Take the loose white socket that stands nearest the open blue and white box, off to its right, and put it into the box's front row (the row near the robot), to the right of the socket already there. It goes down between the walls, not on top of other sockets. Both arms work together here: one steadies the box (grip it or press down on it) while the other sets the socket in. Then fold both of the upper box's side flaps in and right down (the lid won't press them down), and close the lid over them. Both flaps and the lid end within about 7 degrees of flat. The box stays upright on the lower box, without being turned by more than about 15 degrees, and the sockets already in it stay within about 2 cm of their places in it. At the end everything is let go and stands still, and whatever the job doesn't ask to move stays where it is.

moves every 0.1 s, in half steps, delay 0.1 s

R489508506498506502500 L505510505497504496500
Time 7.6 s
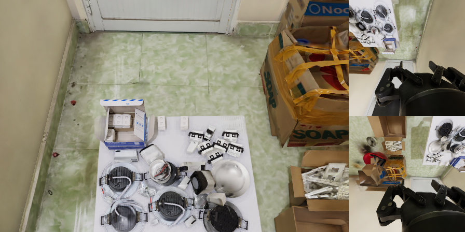C560 R587612312503587549400501503088e569569162 L409613315504589546400504500088e420568166

R478516513497510505500 L510520511493508495500
R457530524491520509500 L519540522488516488490
R438542537489528512500 L530552530483522482490
R448534535491524509500 L526542531486520484492
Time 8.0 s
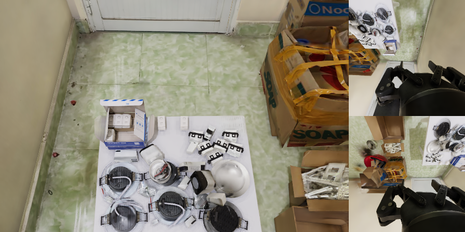C560 R584614313504588546400499509088e568567164 L410617315507590543400506503081e418566168

R445538540489526512495 L530544538486522484491
R444538544490530514495 L530542542483524482491
R444532544490530514500 L528540543483522482491
R438534549488532514500 L529546548483524480491
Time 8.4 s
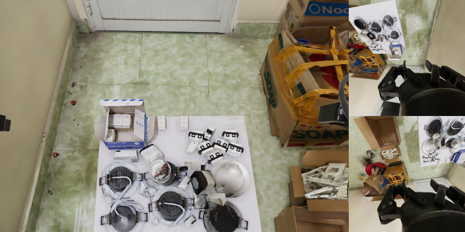C560 R575621317505591541403495522083e566561170 L415626318519592534402515513069e412559176

R437536553488534516500 L529550550481526480491
R443532552488532516500 L527546549483524482494
R441536555488532516495 L527548551481524482491
R439536557488534516495 L527550553481526482491
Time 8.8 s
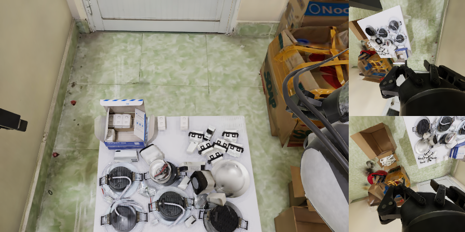C560 R565628321505594534408491537082e564554180 L419634323531592522406526522058e406552190

R443534554488532514500 L525546549481524482493
R439536555488534514500 L526550545479526483491
R435538557486536516500 L528552543477526481491
R441534555488532516500 L527546537479526483491
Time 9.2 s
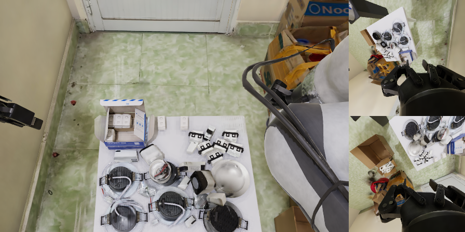C560 R556634327504596527416488552078e562548191 L424643328542590511412537530046e404546206

R437538557488534516495 L529546534484524486492
R433540558488536516495 L533548532490524487492
R437536553488532516500 L532542528492522489495
R433538556488532516500 L534540524507516491495
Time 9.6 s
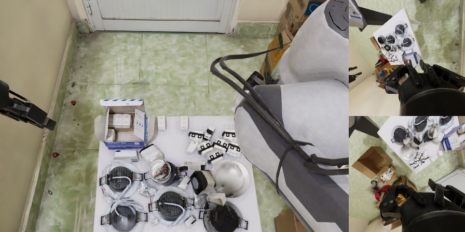C560 R547641332502598521426487566073e561544204 L429652332548587500419545537033e406543222

R431540558486534518500 L533540522520512495495
R435536555488532518500 L531534520528508496500
R431540556486534518495 L538538509534506497494
R427542559486536518495 L543540502536506497494
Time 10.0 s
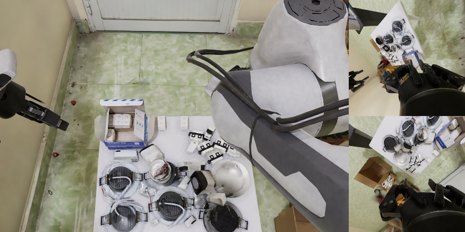C560 R537647337499599515438488578072e561542217 L433659335550587503422543545027e408542229

R433538554488534518500 L544536496534506497500
R429540556488534518500 L548534493536506497495
R429542558486534516500 L550534493540506497495
R435536555488532514500 L545530492536504495500
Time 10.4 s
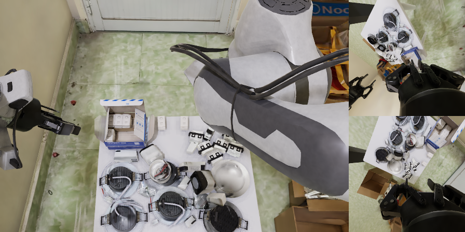C560 R527654343493599509453489588068e563542231 L439666337549585517423534554019e408542229

R435540557488532514495 L545532490536504497494
R432542560488534516495 L545534492538506497494
R437540555488532514500 L543530492536506497500
R431542556488532514500 L543536492536506499495
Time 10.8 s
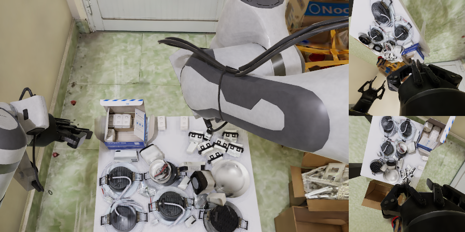C560 R517661348487599504469492595063e565544245 L446673336551580531424524560011e406543232

R427544557486534516500 L544538494536506501495
R428540552488532514500 L538534499535506501500e545498546
R432548552489528512500 L534532509535504503500e573496542
R434556551491524511500 L531532518535504503500
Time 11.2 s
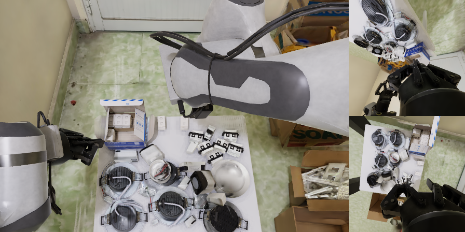C560 R508667354481598500485497599063e567549257 L452678333553574542426516565006e407544238

R440556549493522509500 L525530523531504504500
R451558541495516507500 L517524522525502505490
R461552536496510503500 L511518521519502505494
R470544532 L508510517513502504500
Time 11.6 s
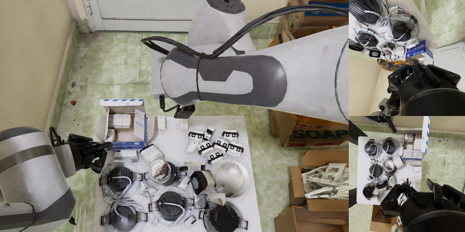C560 R499676358476597498494501600063e567555268 L456683333553567551427506568002e417543243

R476534530 L510504513510502503500
R481526527 L510500513508500501500
R487516522 L510498511508500499500
R491512521 L509496509
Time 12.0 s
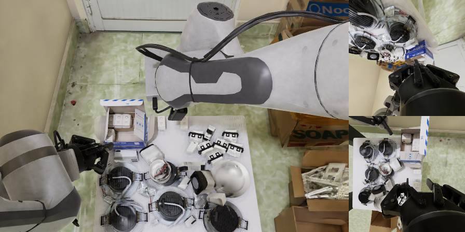C560 R496682360476597497495502600063e566559274 L457685334552566554427502569000e422543245

R493512519 L507496507
R493512519 L507496507
R491514519 L507494507
R491514519 L505496505
